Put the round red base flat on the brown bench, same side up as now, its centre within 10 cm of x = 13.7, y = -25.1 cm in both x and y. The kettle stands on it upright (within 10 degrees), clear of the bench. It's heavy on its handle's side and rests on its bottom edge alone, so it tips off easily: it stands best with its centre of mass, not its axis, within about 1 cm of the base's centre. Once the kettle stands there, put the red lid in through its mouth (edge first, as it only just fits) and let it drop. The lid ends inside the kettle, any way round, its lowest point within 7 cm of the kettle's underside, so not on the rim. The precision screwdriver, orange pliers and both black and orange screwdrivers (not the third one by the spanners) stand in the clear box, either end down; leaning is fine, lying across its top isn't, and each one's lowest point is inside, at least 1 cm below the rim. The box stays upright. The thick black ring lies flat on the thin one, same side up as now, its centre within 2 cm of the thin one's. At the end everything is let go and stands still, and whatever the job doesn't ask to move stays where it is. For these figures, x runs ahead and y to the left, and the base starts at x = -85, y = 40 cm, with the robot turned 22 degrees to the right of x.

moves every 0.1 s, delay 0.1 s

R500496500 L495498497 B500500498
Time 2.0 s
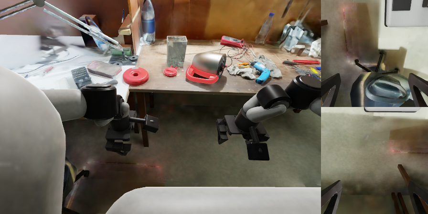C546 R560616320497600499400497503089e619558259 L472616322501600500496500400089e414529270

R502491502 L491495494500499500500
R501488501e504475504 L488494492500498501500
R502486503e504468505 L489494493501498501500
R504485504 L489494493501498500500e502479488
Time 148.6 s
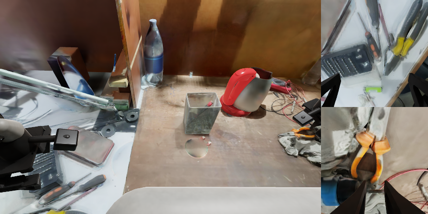C546 R652628349516599505467500594024e617537274 L429596290495600499526500403089e427508209

R499511500
R499510500
R498509501
R499509501
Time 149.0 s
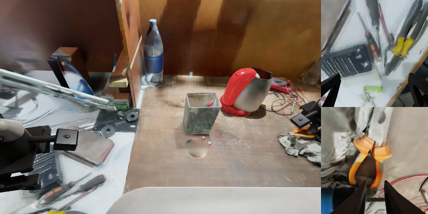C546 R652632349516599505467500595024e616539275 L429596290495600499526500403089e427508209

R499508501
R499508500
R499508500
R498508500
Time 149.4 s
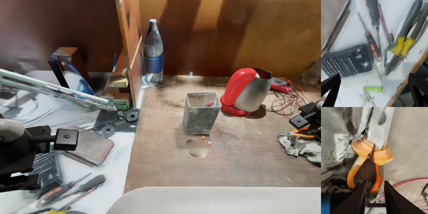C546 R652634349516599505468500595024e616541276 L429596290495600499526500403089e427508209

R498508500
R498508500
R498508500
R498507500
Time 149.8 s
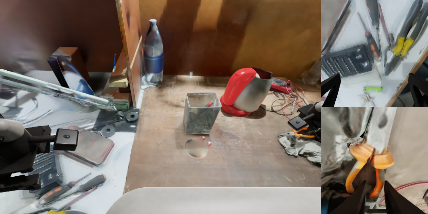C546 R652635349516599505468500595024e615542276 L429596290495600499526500403089e427508209

R499507500
R499508500
R499507500
R498506499500499501476
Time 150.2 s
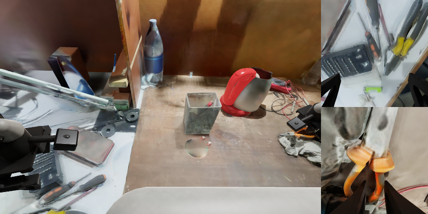C546 R652637349516599505468500595024e615543277 L429596290495600499526500403089e427508209

R498503500500499501477
R499503499500500500489
R500503499500500500490
R500503499500500500490
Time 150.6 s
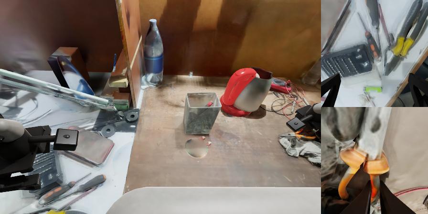C546 R652637349515599506467500594012e615544277 L429596290495600499526500403089e427508209

R499503499500500500490
R500503499
R499503500
R499503500
R499503499
R499503499
R499503500
R499503500
R500503500
R500503499
R500503499
R500503499
R500503499
R500503499
R498503500
R495503502
R492501505
R488501508
R484500510
R480500510
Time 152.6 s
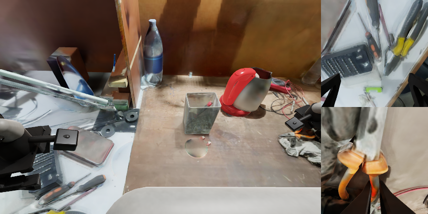C546 R651637350517598506468500595011e615544277 L429596290495600499526500403089e427508209

R480500510
R482497508500501501490
R484495505
R482493506500501501491
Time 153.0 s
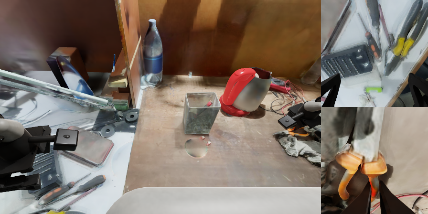C546 R645638353516599505468500595011e614543277 L429596290495600499526500403089e427508209

R491494504
R494493502500503499491
R490494501500504499491
R484494502
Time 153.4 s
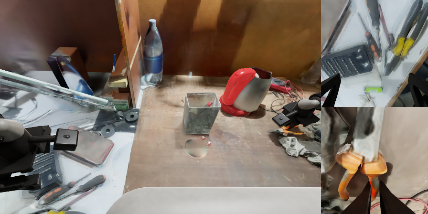C546 R640637354516599505470500595011e615541277 L429596290495600499526500403089e427508209

R487493503501502500491
R489494501500503500491
R488496500500504500491
R485497500500503500491
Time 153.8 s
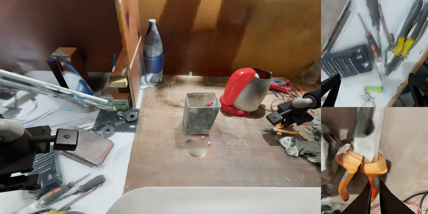C546 R634636354516599505473500596011e615540276 L429596290495600499526500403089e427508209

R484497499500503500491
R490496500
R490496500500503500491
R489497499499504500491
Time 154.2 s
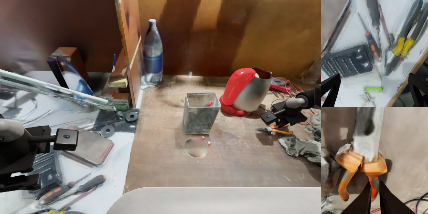C546 R629636354516599505476499597011e615538275 L429596290495600499526500403089e427508209

R483498498499503501491
R483498500500503500491
R487498500
R489498499500503500491
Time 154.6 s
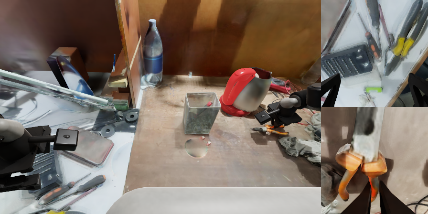C546 R624636353516599504480500598011e615538275 L429596290495600499526500403089e427508209

R488498499500504501491
R486498499499503501491
R488498499
R488498500500502500491
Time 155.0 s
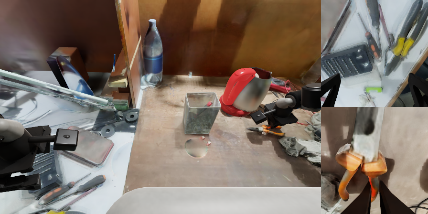C546 R620636353517599503484500599011e615537274 L429596290495600499526500403089e427508209

R487498499
R491498499
R492499500500501501491
R493500501
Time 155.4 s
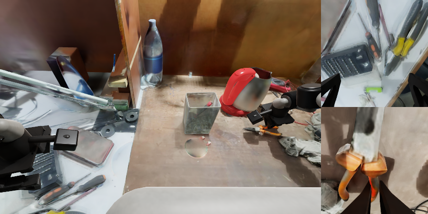C546 R617636352517599503485500599011e615537274 L429596290495600499526500403089e427508209

R491500500499502501491
R491501500
R489501500
R490501500
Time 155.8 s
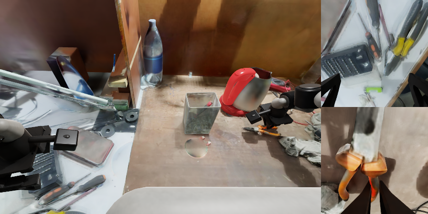C546 R616636352517599502487500599011e615537275 L429596290495600499526500403089e427508209

R491501500
R492500500
R492501500
R492502500
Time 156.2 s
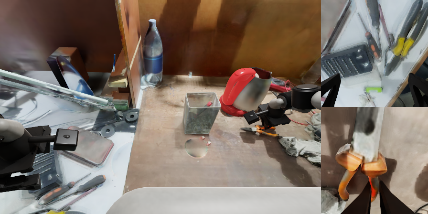C546 R614637352517599502487500599011e615538275 L429596290495600499526500403089e427508209

R492503500
R492503500
R492504500
R492504499
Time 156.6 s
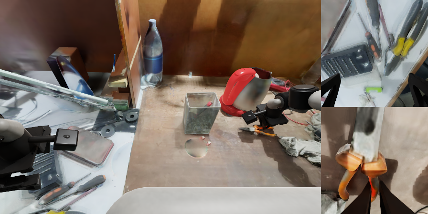C546 R613637353516599503487500599011e614538276 L429596290495600499526500403089e427508209

R494503499500501500519
R496501499500501500519
R496501499500500500516
R496502499
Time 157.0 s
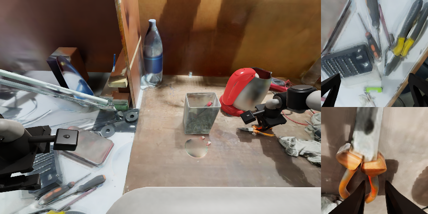C546 R612637353517599503488499599027e614539276 L429596290495600499526500403089e427508209

R497502499
R497501499
R497501499
R497502499
R497501499
R497502498
R497502499
R497501499
R497501499
R497501499
R497501499
R497501499
R498501499
hold
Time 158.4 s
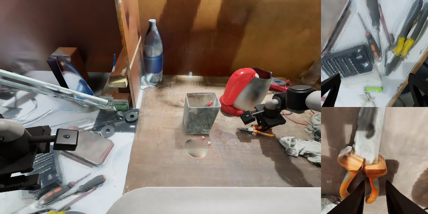C546 R611638353517599503488499599028e614539276 L429596290495600499526500403089e427508209

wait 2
R499496500499501503500
R499491500499502506500
R501487498499503511506
R507484498500505514506
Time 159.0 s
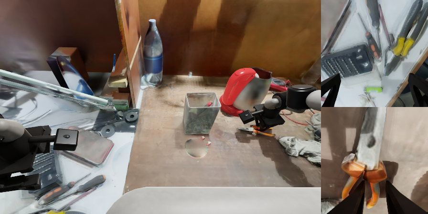C546 R609637352510599501488500599029e615538276 L429596290495600499526500403089e427508209

R508488497500504510500
R512497493499505510514
R509502492499505514514
R511503493499504511509
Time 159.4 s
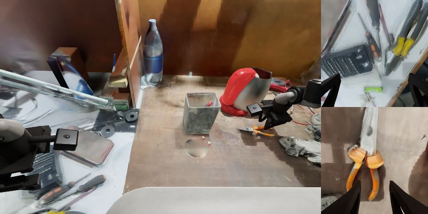C546 R609632352493600501493499600041e616536273 L429596290495600499526500403089e427508209

R513501493500504509515
R508501495500504511514
R510501495500505511508
R510501495499504506500
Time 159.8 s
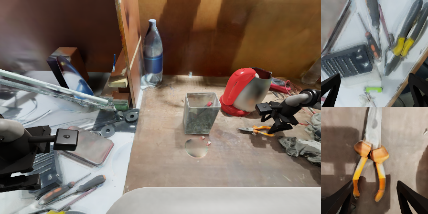C546 R612633350478598502498498600058e617538272 L429596290495600499526500403089e427508209

R506502495499503506511
R504502496500502509511
R507503496500503509507
R506505495499503508500
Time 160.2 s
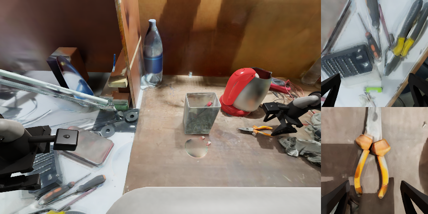C546 R614633349469595503502498600068e618539271 L429596290495600499526500403089e427508209

R503503497499502506500
R500503499499501504500
R499504500500501503500
R500505500500501504500
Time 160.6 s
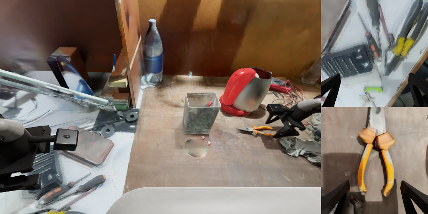C546 R616635348463593502505500600069e618542271 L429596290495600499526500403089e427508209

R501505500500502504500
R501505500500502504500
R499504500500501504500
R500503500
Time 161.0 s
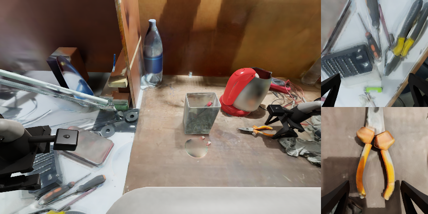C546 R616637348459591503506500600069e617544272 L429596290495600499526500403089e427508209

R500503499
R500504500
R501503500
R501502500500500501460
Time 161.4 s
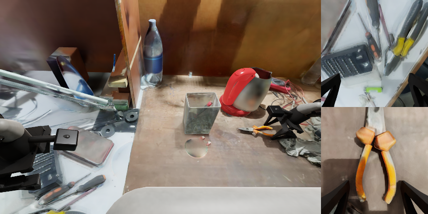C546 R615638348458591503507500600069e617545273 L429596290495600499526500403089e427508209

R501501500500500501460
R501500500501500500460
R501498500501500500460
R501499500500501500460
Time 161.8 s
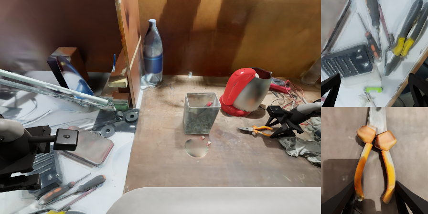C546 R615638347457590502506500600051e617546273 L429596290495600499526500403089e427508209

R501499501501501500460
R502498501
R502498501
R502498501e499503502
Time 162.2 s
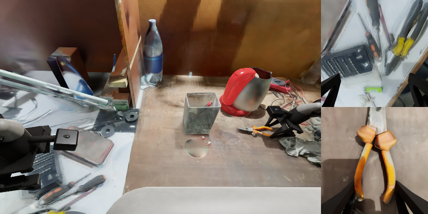C546 R615638347457590502506500600051e617546272 L429596290495600499526500403089e427508209

R502498501e499503502
Re499503502
R502499499e499502502 L501498499e501505498
Re499502503 Le502510495
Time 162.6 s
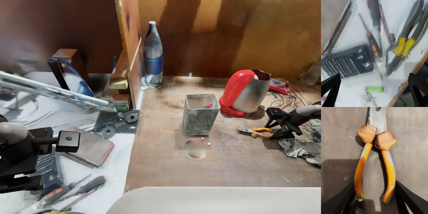C546 R613640347457590503507500600051e615548272 L428599290495600498525500403089e424508210

L497494505
L496489511503500502500
L499497502
hold
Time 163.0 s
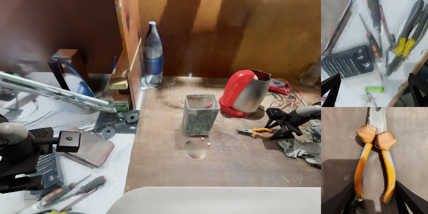C546 R613640347457590503507500600051e615548272 L427598291495600499525501403089e424511209

hold
hold
hold
R500493500
R500487500
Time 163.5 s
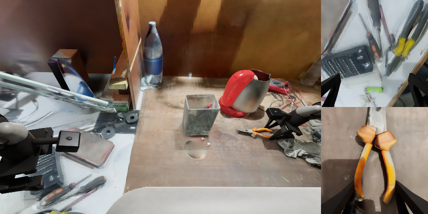C546 R613640347457590503507500600051e615548272 L427598291495600499526500403089e424511209

R501487501
R501483503501499499490
R500482502502498498490
R497480502503497497490
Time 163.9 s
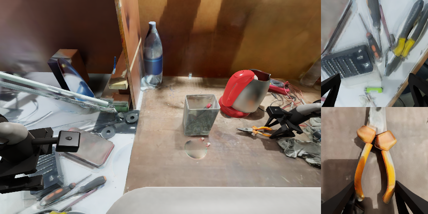C546 R612637347458591502505500600051e616545272 L427598290495600499526500403089e424511209

R498480502503498497490
R499479503503498496490
R500482503503498497490
R498483503504497496490
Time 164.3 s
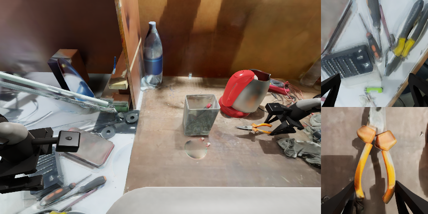C546 R609632348461592503500497600051e617540270 L427598290495600499526500403089e424511209

R496485501504497495490
R494483502504496495490
R495482503504496495490
R496483503504496494490
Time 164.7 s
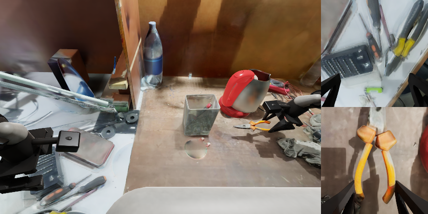C546 R606627348465594505494492600051e617536268 L427598290495600499526500403089e424511209

R497486502503497495490
R497486502504497496490
R497485502504497496490
R495483501504496495490
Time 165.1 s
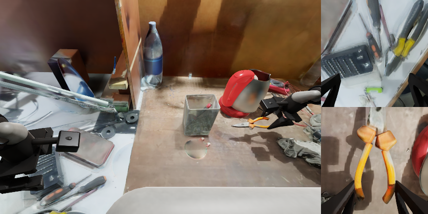C546 R603623349471595507488489599051e617532266 L427598290495600499526500403089e424511209

R495482502504496495490
R495483503504496495490
R498486502504497495490
R497486501504497496490
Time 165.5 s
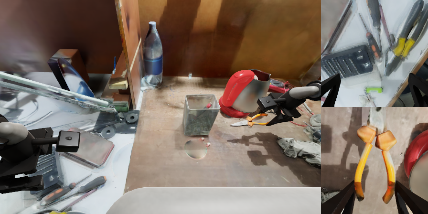C546 R600618349476597510481485597051e618528265 L427598290495600499526500403089e424511209

R496485501504497496490
R496483502504497495490
R495482502504496495490
R495482502504496495490
